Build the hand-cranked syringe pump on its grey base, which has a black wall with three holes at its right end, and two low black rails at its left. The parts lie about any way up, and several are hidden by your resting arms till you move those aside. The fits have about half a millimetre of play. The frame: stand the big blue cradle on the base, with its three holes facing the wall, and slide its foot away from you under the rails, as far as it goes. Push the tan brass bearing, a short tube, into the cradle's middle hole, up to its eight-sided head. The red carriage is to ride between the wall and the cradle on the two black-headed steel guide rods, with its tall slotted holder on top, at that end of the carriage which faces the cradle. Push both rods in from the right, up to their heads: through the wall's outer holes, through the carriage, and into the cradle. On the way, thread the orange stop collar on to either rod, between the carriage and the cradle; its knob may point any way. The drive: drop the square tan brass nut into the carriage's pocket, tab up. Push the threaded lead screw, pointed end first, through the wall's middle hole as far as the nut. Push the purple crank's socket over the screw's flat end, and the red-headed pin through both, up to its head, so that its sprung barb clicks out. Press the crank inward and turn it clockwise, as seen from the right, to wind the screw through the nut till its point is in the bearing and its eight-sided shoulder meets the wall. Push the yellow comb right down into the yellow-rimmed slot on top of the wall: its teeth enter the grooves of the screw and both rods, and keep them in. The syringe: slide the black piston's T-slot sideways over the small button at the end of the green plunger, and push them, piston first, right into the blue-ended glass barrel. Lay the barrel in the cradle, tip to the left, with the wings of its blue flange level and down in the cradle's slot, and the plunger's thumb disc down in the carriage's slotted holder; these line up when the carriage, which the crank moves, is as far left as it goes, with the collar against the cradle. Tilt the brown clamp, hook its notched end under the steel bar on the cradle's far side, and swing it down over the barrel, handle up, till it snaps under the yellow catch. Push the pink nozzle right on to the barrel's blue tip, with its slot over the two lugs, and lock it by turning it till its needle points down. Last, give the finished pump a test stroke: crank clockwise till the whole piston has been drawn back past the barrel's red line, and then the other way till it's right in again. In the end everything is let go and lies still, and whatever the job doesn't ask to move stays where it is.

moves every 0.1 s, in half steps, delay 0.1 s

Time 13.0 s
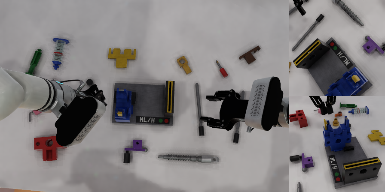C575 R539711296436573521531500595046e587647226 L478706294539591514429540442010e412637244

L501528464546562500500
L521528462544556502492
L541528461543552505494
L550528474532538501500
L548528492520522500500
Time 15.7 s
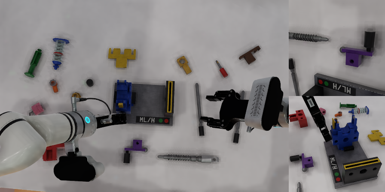C575 R539711296436573521531500595046e587647226 L491719294548583527413548506000e413643235

L503498512
L503498508
L500498504
hold
hold
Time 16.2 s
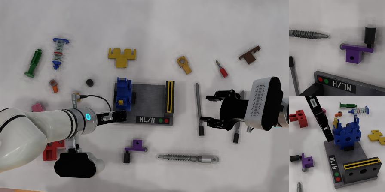C575 R539711296436573521531500595046e587647226 L491719295548583527413549506000e412642235

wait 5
L491486491
L482472479
L464478483506510503514
L453486492512522505507
L437494511527540506512
L428498522537552509507
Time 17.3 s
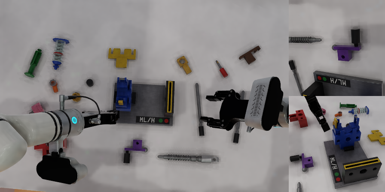C575 R539711296436573521531500595046e587647226 L484712294553580528416545530008e405638233

L412502533539552511516
L420500531539552509512
L447500518522528504507
L451498518524528504512
L438498523539548509511
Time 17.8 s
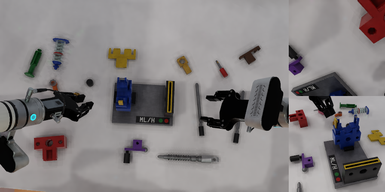C575 R539711296436573521531500595046e587647226 L467711302559575531436519574026e397630232

L434502524535540507513
L457500514526532502508
L484502501512516499505
L502500496
L509502491
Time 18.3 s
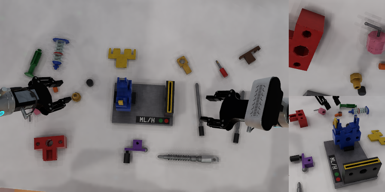C575 R539711296436573521531500595046e587647226 L456711308562571533454499589039e398631231

L503504492
L503504492
L501504492
L502502494
L502502496
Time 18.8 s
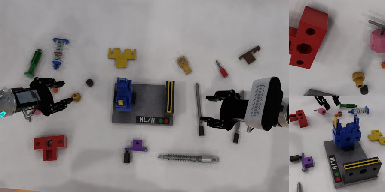C575 R539711296436573521531500595046e587647226 L456711307563570532454500589039e399632231

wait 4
L504522502500502500495
L506542503500502500495
L517552507500500500494
L523554512
L521544512
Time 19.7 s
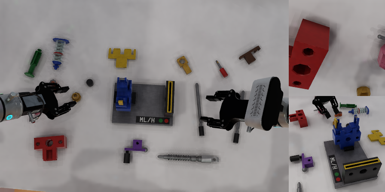C575 R539711296436573521531500595046e587647226 L458722307563571531456500590034e403636234

L519528512
L511510509500500498476
L504502506500500498476
L500498506502500500484
L500498506502500500489
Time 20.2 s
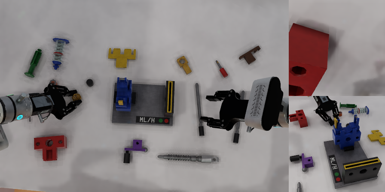C575 R539711296436573521531500595046e587647226 L460726308563571531456500590022e408639237

L498498504500500500489
L498498504500498500489
L500498504
hold
hold
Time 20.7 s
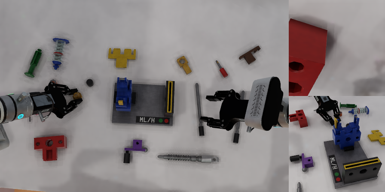C575 R539711296436573521531500595046e587647226 L461726308563571532455500589022e407639236

hold
L498482498504504502490
L498464498508510505490
L498472498529530516490
L500486496548550526490
L502492494552554528490
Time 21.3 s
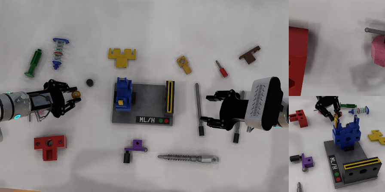C575 R539711296436573521531500595046e587647226 L461721307563571532477477595022e405637233

L502492498554554528490
L502496496552554528490
L508496495552554528490
L508496495552554528490
L508498495551552530490
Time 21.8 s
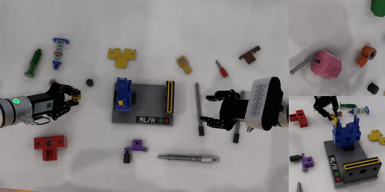C575 R539711296436573521531500595046e587647226 L462719306561571535536436568022e404639228

L508498495551554530490
L509498493553556530490
L507500493551554530490
L508498495551554530490
L508498495551554532490
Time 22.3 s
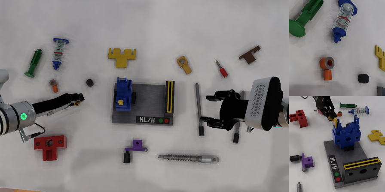C575 R539711296436573521531500595046e587647226 L463719305559571538576435504022e404640224

L508498495549554532490
L507500493549554532490
L507500493549554532490
L509502493549554532490
L510502495549554534490
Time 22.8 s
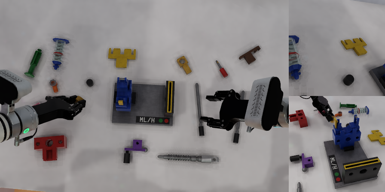C575 R539711296436573521531500595046e587647226 L464719304557571541575474440022e404641221

L507516493538544527490
L508526495528534520490
L506528498513514509490
L508522501
L506514502
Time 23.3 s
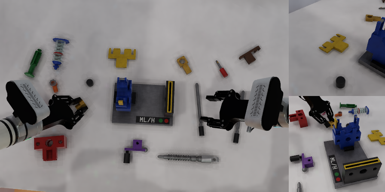C575 R539711296436573521531500595045e587647226 L464725302556571542560500420022e406643220

L506502503
hold
hold
hold
L502500500500500500514
L502500500500500500511
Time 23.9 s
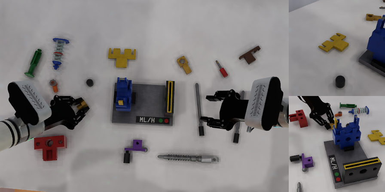C575 R539711296436573521531500595045e587647226 L464726303556571542560500420023e407643220

L502500500500500500508
hold
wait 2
L496480496
L489462491
L479468490493502511500
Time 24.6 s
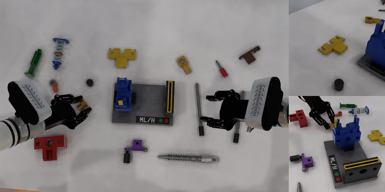C575 R539711296436573521531500595045e587647226 L465721302557570543560500420031e405641221

L481482488484502521500
L484480495484504527500
L484480497484504529500
L482482495474506544506
L481482494461506559506
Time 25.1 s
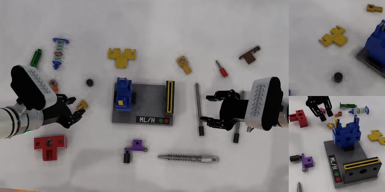C575 R539711296436573521531500595045e587647226 L461718298537589526562497422033e403633234

L484474501459508564507
L488472501459506564500
L502480498477506536500
L514488501495506508500
L496500496
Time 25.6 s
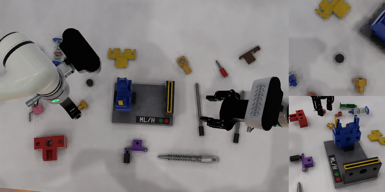C575 R539711296436573521531500595045e587647226 L459713298500600501560500420039e420624262

hold
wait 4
L513510509
L524520518
L538530525500502500494
L542536529500504500494
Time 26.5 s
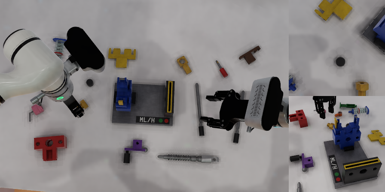C575 R539711296436573521531500595045e587647226 L461716301500600500560500420039e423624264

L534540519500502498494
L519544506
L506538500
L506530500
L504516500502502500477
